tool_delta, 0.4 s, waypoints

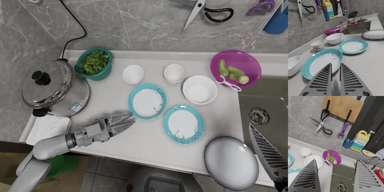R 256 325 58, 22 37 90, 93 -35 -8, 118. L -152 616 172, 82 41 41, 34 23 -91, 26. Camera 694, -13 90 42, 99 15 0

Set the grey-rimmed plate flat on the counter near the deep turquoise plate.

L541607544498502553501
